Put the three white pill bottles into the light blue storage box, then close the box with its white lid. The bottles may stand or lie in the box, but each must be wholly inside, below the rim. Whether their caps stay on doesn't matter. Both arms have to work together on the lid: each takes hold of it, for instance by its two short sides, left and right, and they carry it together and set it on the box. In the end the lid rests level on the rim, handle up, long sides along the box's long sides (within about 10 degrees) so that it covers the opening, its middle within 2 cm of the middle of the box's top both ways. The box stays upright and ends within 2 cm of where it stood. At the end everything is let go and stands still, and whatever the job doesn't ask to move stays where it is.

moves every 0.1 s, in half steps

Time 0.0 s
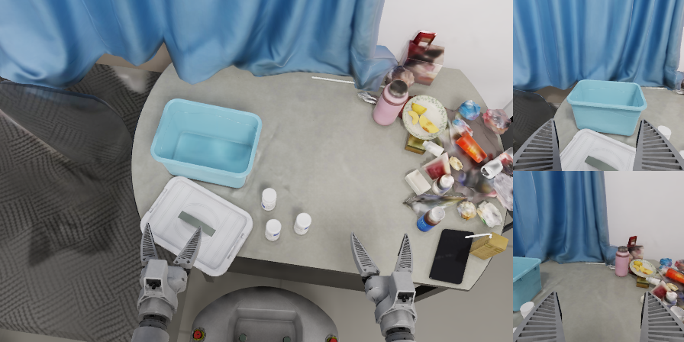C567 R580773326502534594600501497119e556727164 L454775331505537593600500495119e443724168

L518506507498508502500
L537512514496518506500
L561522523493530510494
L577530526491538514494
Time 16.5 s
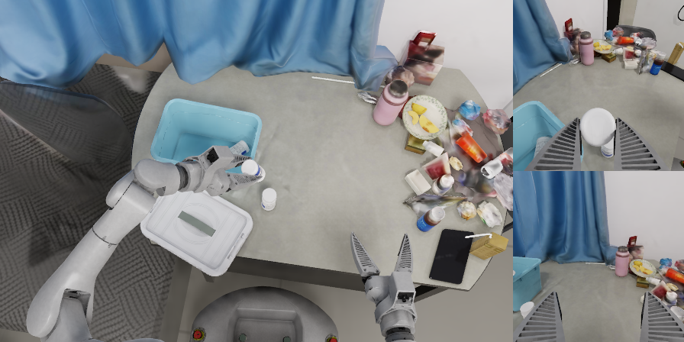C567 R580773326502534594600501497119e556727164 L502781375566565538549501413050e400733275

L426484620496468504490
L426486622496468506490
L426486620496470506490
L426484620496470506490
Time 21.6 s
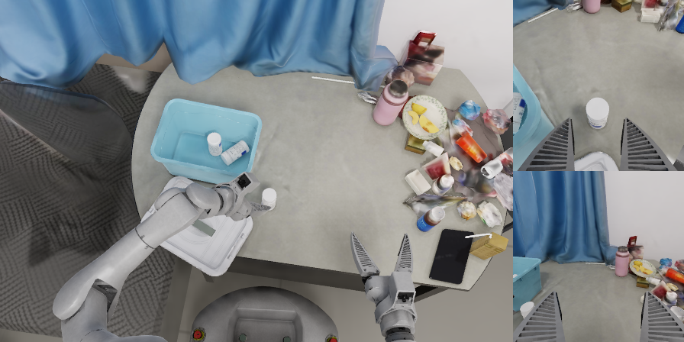C567 R580773326502534594600501497119e556727164 L509817365546582533558500419073e409741284

L515522513
L525538523
L532548530
L531548522e523502527
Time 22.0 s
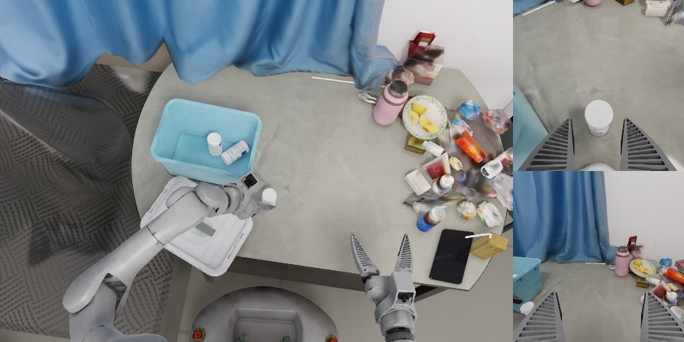C567 R580773326502534594600501497119e556727164 L513826368546583533558500419073e413742287

L529542515e521500523
L519526515500500500489
L515518513500500500489
L509506512500500498465
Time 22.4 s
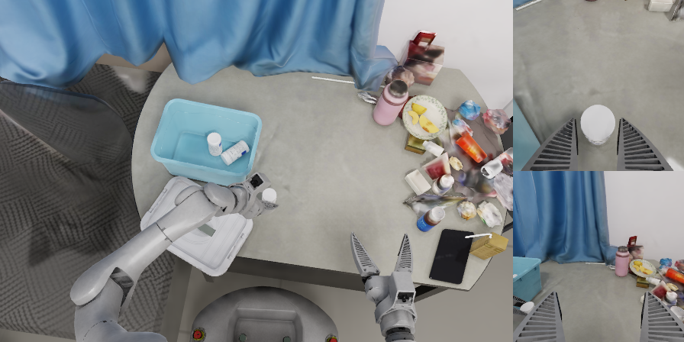C567 R580773326502534594600501497119e556727164 L516832370545583533559500419061e417742290

L506502502500500498471
L502500500500500500485
L502500500500500500485
L502500500500500500485
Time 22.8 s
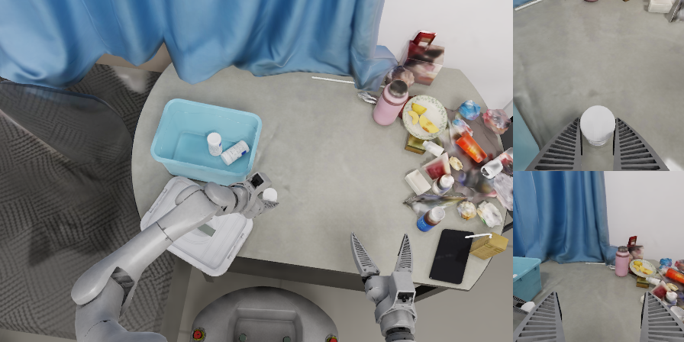C567 R580773326502534594600501497119e556727164 L517832371546583533559499419048e417743290

hold
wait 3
L498476492
L497454484498500498490
L505420478502494492490
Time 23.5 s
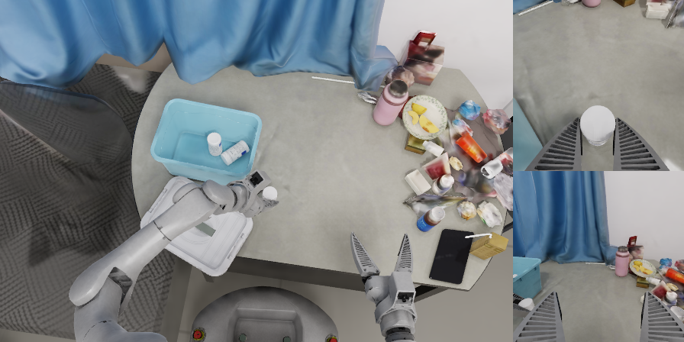C567 R580773326502534594600501497119e556727164 L516824370547582534560499420048e415743288

L505396480507488488490
L515388479515484479490e473524437
L523386485521482475490e476532425
L504384502523476475490
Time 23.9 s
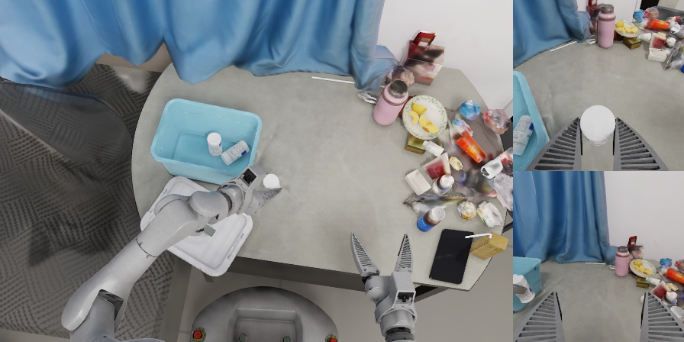C567 R580773326502534594600501497119e556727164 L517802371551571548569500427048e411746278

L494384508519474475490
L460408536513472483490e494516460
L429430562509470490490e489496487
L404454585504470496490
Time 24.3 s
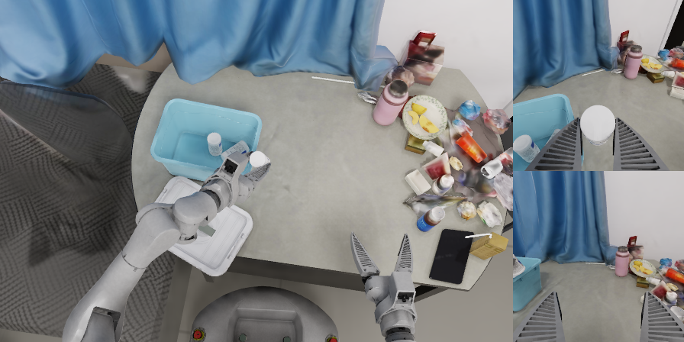C567 R580773326502534594600501497119e556727164 L505781382545558568584499446048e410750270

L404482583498474500490
L406492585494478502490e488468535
L408490585494478500490e482458541
L399484593496476502490
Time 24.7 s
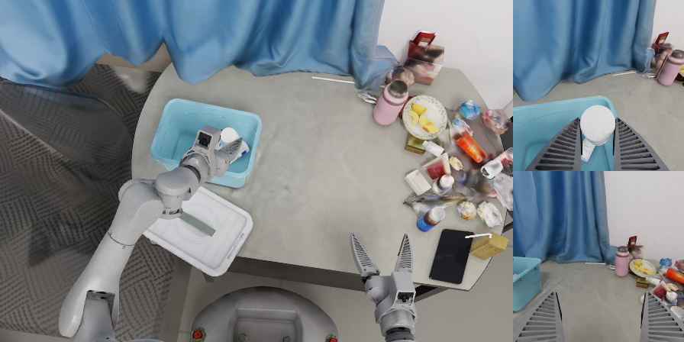C567 R580773326502534594600501497119e556727164 L485780399532562572592498461048e408745276

L400486591496476500490
L400488589496476502490
L398488589496474504490e490446547
L404512585492476504490e493438556
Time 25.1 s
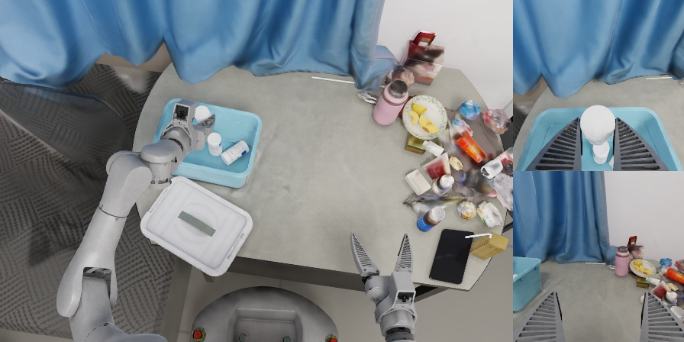C567 R580773326502534594600501497119e556727164 L465782416518566573597499478048e409738285

L400522587488478505490
L435562563480484505490
L468592542474490503490
L495612516476496501490
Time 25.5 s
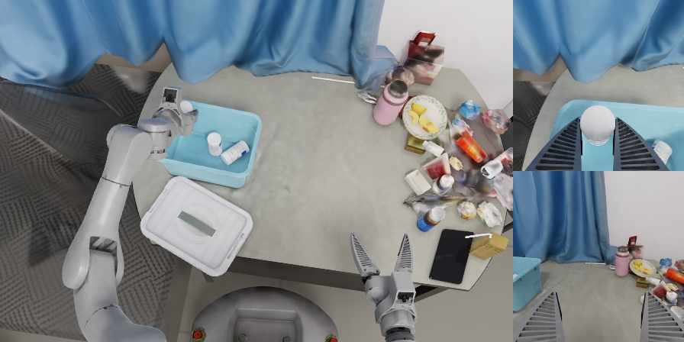C567 R580773326502534594600501497119e556727164 L453799426507577563599500488048e413730297

L500612504480500501490
L506612496488500499490e521492523
L502606496494500498490e516508507
L498584498
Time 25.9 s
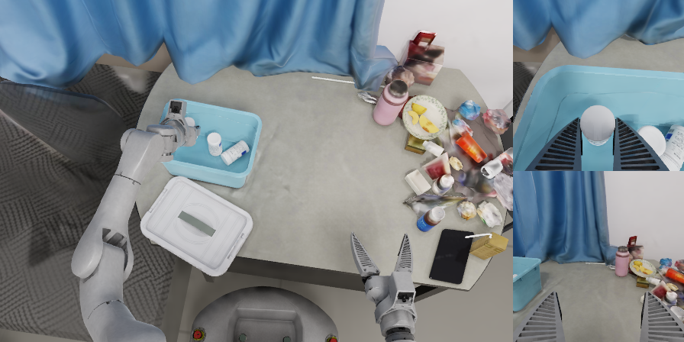C567 R580773326502534594600501497119e556727164 L452819425507583556599500487048e418729302

L506570498
L508548500
L506532502
L504516502
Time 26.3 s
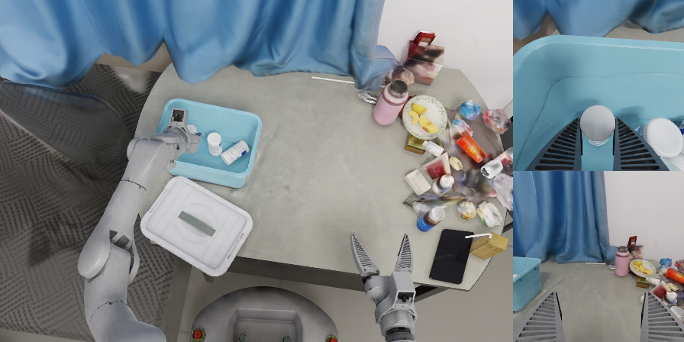C567 R580773326502534594600501497119e556727164 L453830424507583555599500488048e420732302

L504506502
L504500502
L504500502
L504500502
L504500502
hold
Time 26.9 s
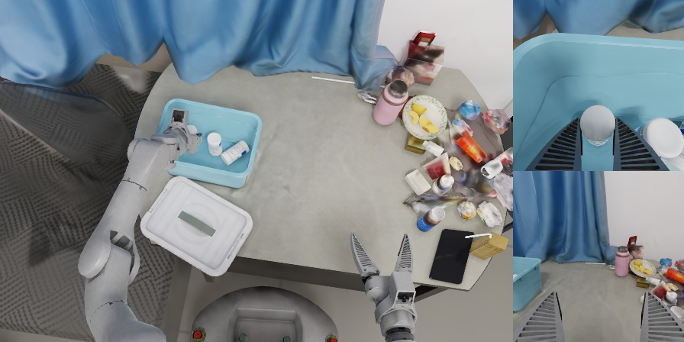C567 R580773326502534594600501497119e556727164 L453831424507583556599499487048e421732302

hold
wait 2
L500490500500500500514
L498478500500500500514
L496450490498500498511
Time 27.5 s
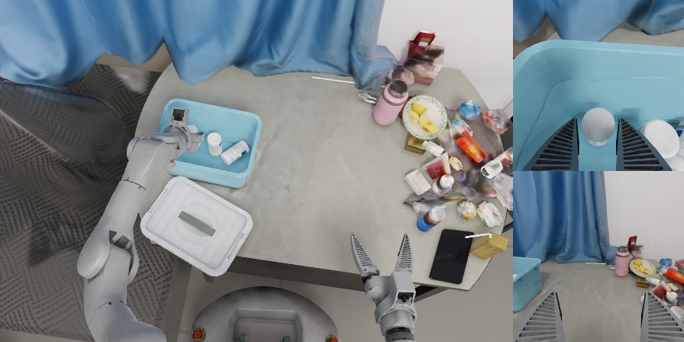C567 R580773326502534594600501497119e556727164 L453827424508583556599499487058e419732301

L497426480
L495398476502494496500
L495380472505490490500
R480514509498496506493 L486382461509486486500
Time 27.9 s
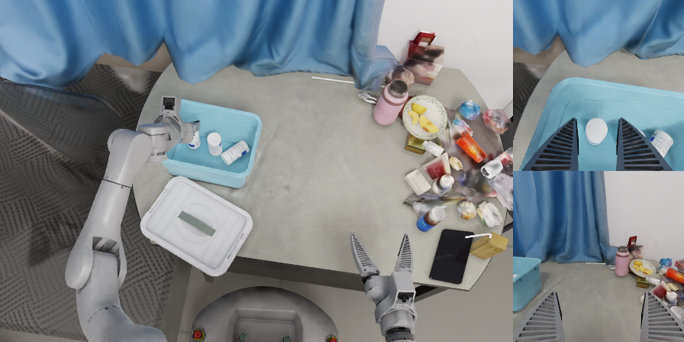C567 R580773326502534594600501497119e556727164 L453807422510581559599494492059e414732297

R463526516495490514493 L477392449511482483500
R431546527491484522478 L465438410509484484500
R416560536491480526482 L458476378507486484500e427524359
R404568541491480526478 L445512365505486488494e424506338
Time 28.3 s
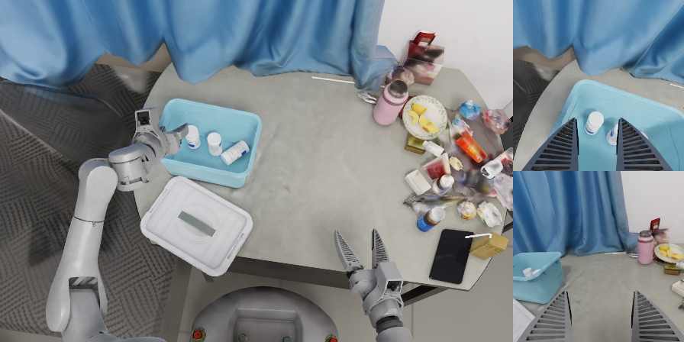C567 R565784331485539591598518508087e558739171 L445788405513572568597478504058e403740272

R404570541489482525487 L427520369508486492494
R402568543493484520487 L439532365505488488492
R406566547495486516494 L443538363503488486500
R408566547497490514490 L443548365505488486494
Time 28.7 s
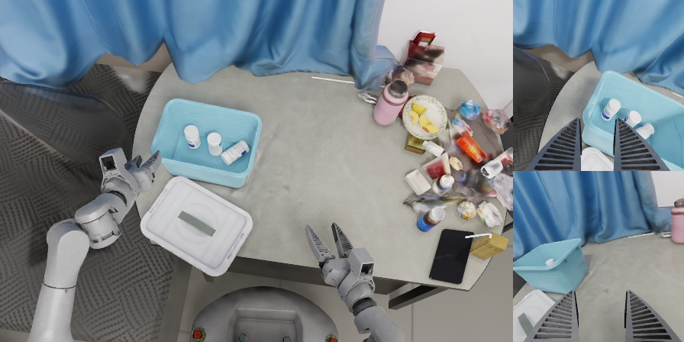C567 R545799339470542586593532517068e559752182 L430788382511565575594469512048e398742238

R408564549499492512493 L443556369507488486500
R410566549499492510490e491542557 L444578377505486484495
R406568547497492510493 L442596389505484484500
R402568545497492512490 L454614416505486488500
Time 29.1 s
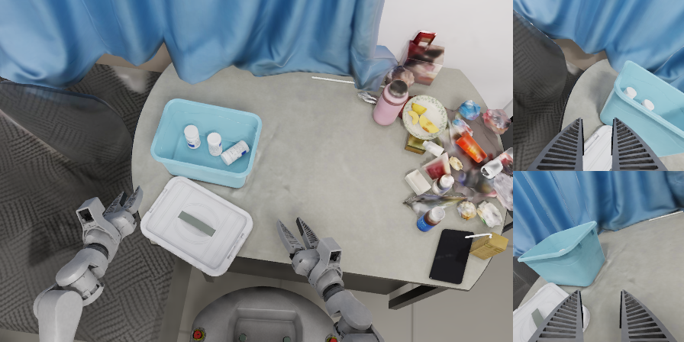C567 R528812346462541583589540521056e557759192 L419799363511559580590460517043e405744210

R402568545497492512494 L465626442507488490500
R408564539497492510491 L480624469506492492500
R414560534497492510494 L487616487506494494500
R439548521496494506495 L494584494504496496500
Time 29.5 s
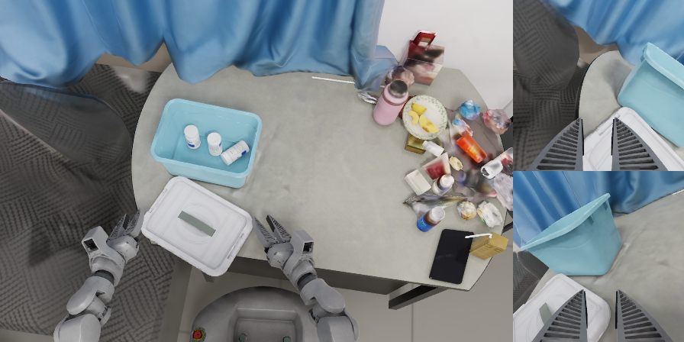C567 R507828352454541579584548524042e552765204 L415826354510554583587454520043e413748203

R458536510498496504500 L498556494502498496500
R478516505 L498524498
R492504502 L498506502
R496498502 L498498504
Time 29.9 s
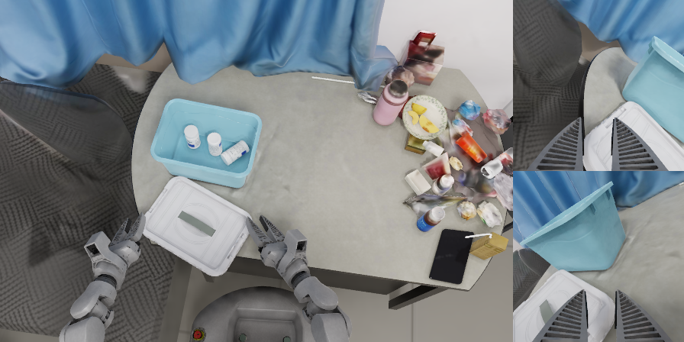C567 R504832353452541578583550525041e551766207 L415831354510554584586453520043e414749204

hold
R496498502
R498496502
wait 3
R496514500 L502518500
R492532500 L506534500
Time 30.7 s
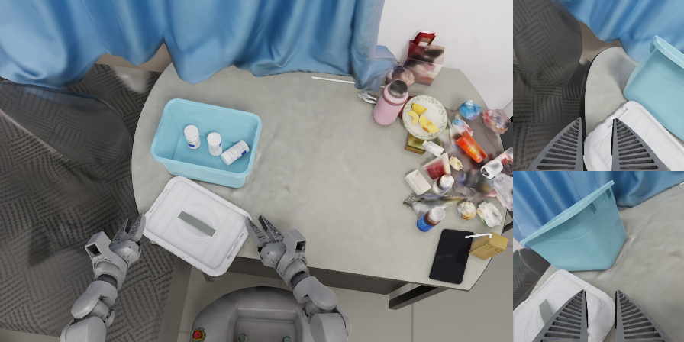C567 R503833353452541578583549525041e551766208 L415834354510554584586453520043e415750205

R490538499498500500495 L510536499500498500495
R490530501498500500495 L508528502500498500495
R494516502 L506516502500500500495
R492510502500500500495 L508508502500500500494
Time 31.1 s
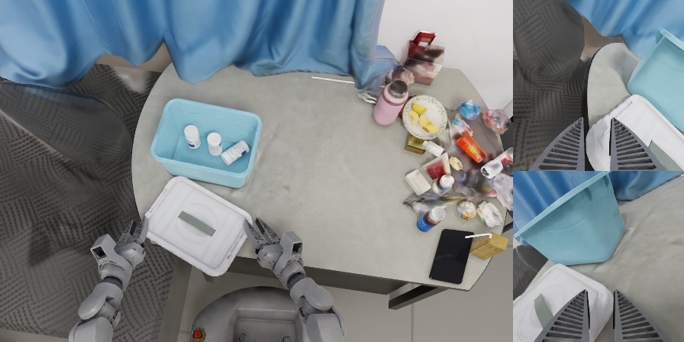C567 R501838353452541577583550525036e550767210 L417839354509554584586453521037e416752206

R488508501500500500495 L514506499
R486506499 L516506499500500498500
R488504499e510504499 L514502499
R490502497e512504499 L512502499500502498500
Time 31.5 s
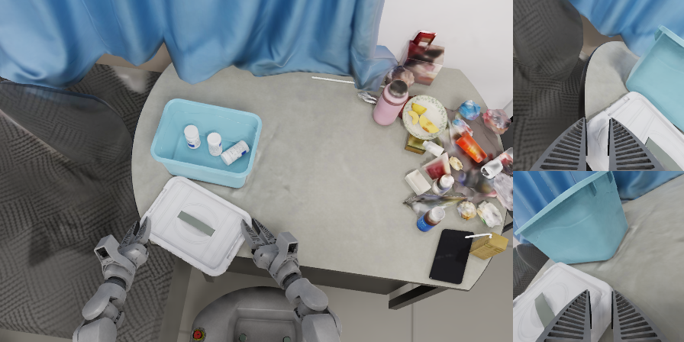C567 R499839353452541578583549525030e550767210 L419840354509554584586453521032e417753206

R496502496 L512500499
R496502496498498502495 L514502499500504498495
R494504496498498504495 L516504497500504498495
R496504498498498504491 L512504497500502498491
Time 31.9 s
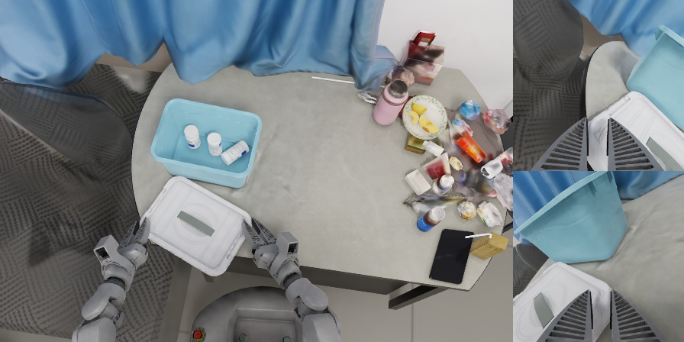C567 R499840354452541578584549525025e551767210 L418840354509554584586453521027e417753206

R500502498498498502491 L510502499500502498491
R500502498500500502491 L510502499500502498491
R496500496500500504491 L510500499500502498491
R494500496498498504494 L512500499500502498491
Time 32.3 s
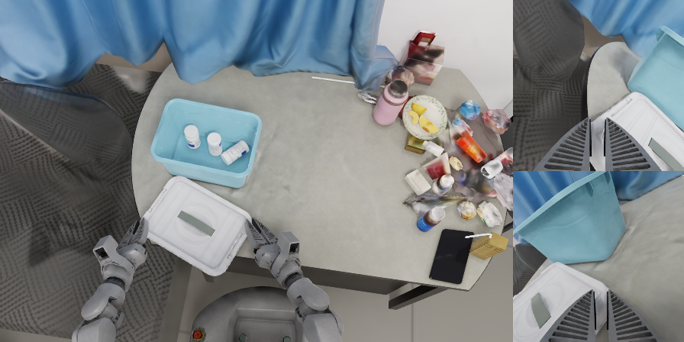C567 R500840354453541578584548525016e552767211 L417840354509554584586454521018e417753206

R492500494498498504495 L514502497500502498492
R490498495498498502495 L514502497500504496494
R490498495498498502506 L516502497
R490500495 L516504497
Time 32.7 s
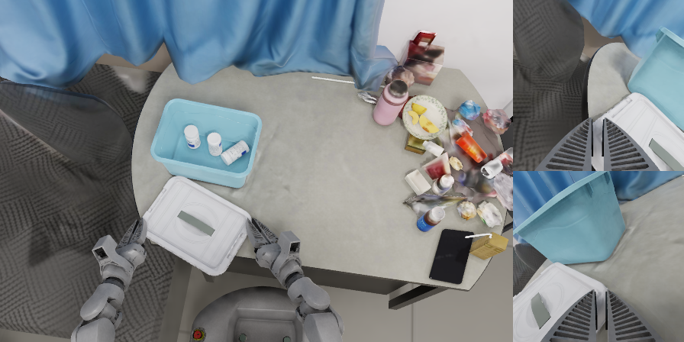C567 R501840354453542578584548525013e552767211 L417840354509554584586454520014e416752206

R490502493 L518504497
R490500493 L518504497
R481480485498498504506 L522480491500502496495
R473458477498496506500 L527456485500502494506
R467432474498490506500 L527430471500500494506
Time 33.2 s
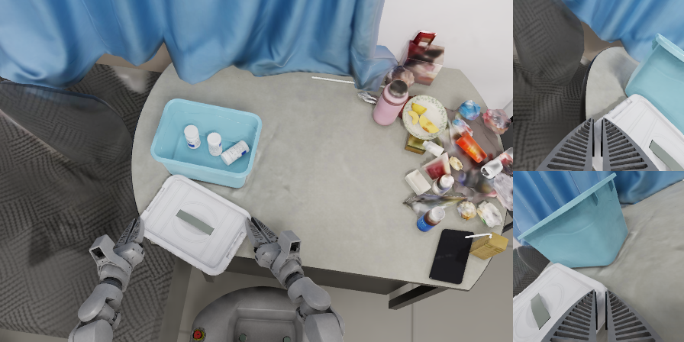C567 R500834353452541578583549526012e552767208 L416833353507553585586454522011e417750203

R467414472496488506500 L528416459500498494500
R467402472496486506500 L530408452500496494500
R464400470498484506500 L530408450498494494506
R464400470498484506500 L530408450498496494500
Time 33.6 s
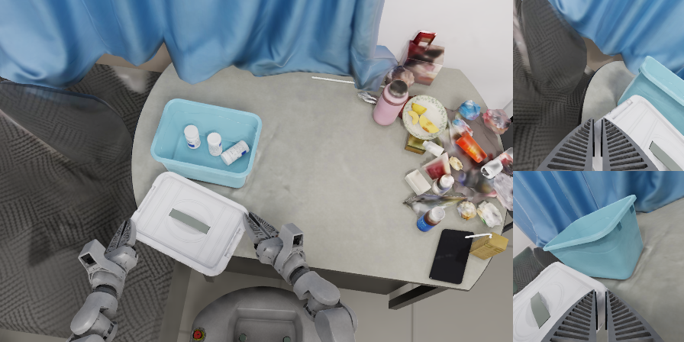C567 R498815351447541574582549531012e554766206 L414814345501553585584454528010e419742190

R462398470496484506500 L532406452498496494500
R463396480496482506500 L534406460498496494500e531464448
R466390494498482506500 L537402470500496492500e532472458
R473404525500482508500 L546420504500498492500
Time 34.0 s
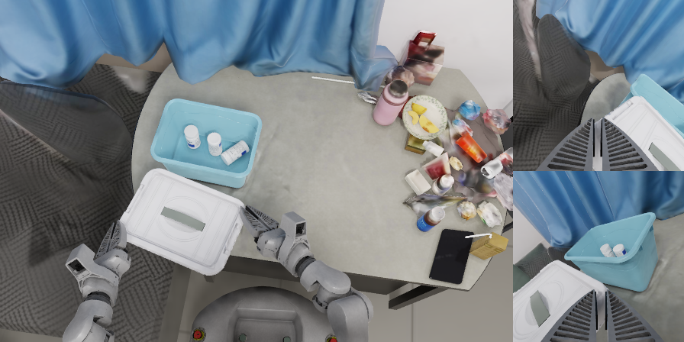C567 R496796351441542569579549537012e554768212 L413795338494553584581453535009e423736182

R479420551500482508500 L552438533500498494500
R479444563500486506500 L551458556
R481462563500488506506 L551474566502504496500
R481474557500488508500 L551484564502504494500
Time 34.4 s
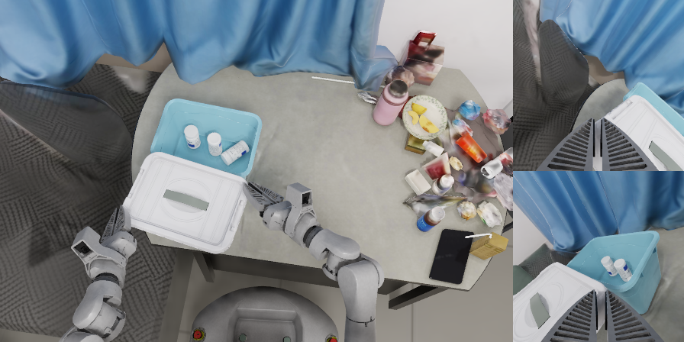C567 R498789366438542566577549541012e554772233 L416788348490554584579454540009e420743191

R479478555500488508500 L551488566502504494500
R481484555500488506500 L551494568502504496500
R481486555498488506500e530498581 L549494568502506496500
R481484553498488508500e532494578 L546492570502506496500
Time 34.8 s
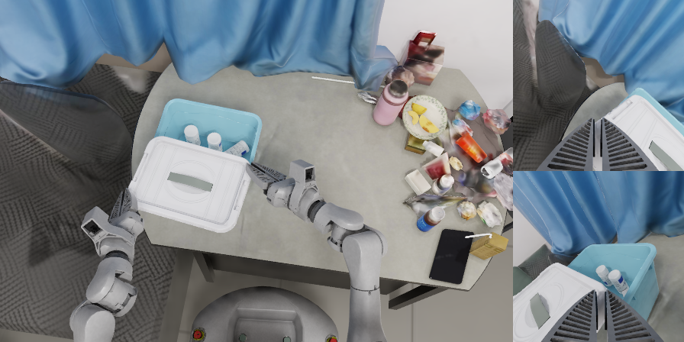C567 R500789378436542564576549543011e557772247 L418788358487554583578454542009e418751202

R487484557500490506500 L550494570502506494500
R487484557500490506500 L551494568502506494500
R487484557500490506500 L549492568504506496500
R487484559500490506500 L548492570504506496500
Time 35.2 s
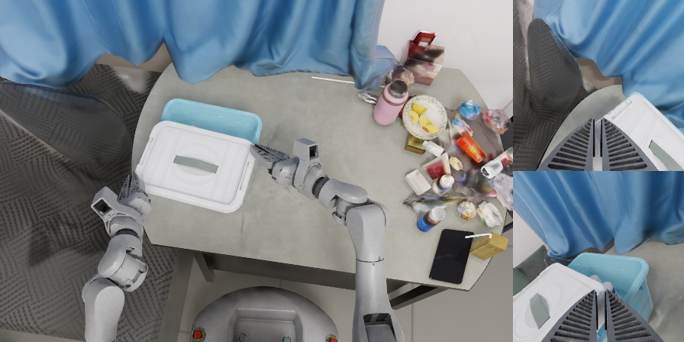C567 R503790392435542563575549545011e561770262 L421789370486554583578454543009e417758217

R487484557500490508500 L543492568502504496500
R487486559498490506500 L541492568502504496500
R487490559498490506506 L542494570504504496500e522526571
R487490557500492504500e523466565 L539494568e525526569
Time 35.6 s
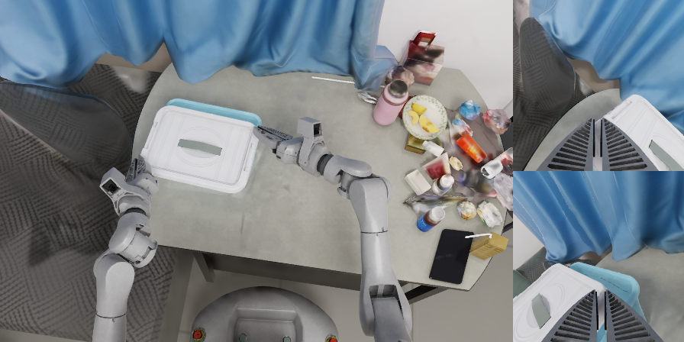C567 R505790409432542561573550547010e565763277 L424789385485554583576453545009e419763232

R491502555500492504500e521466557 L543506562502504496500
R490506549500492504500 L543514556
R488506539500494504500 L540514548502504496500
R487502529500494504500 L538508540502504496500
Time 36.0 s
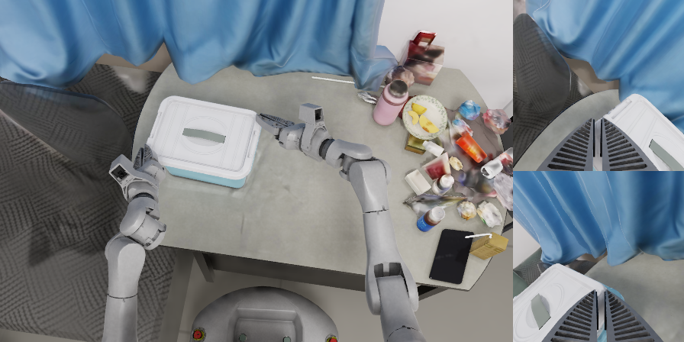C567 R507793420431542560572549549010e568757287 L426793394483554582576454546009e422766241

R485498511498496504500 L535502526502506496500e525512521
R482504499498496504500 L531508514502506496500e524512507
R482514495498496504500 L532518508502506494500
R480516493498496504500 L532520508502506496500
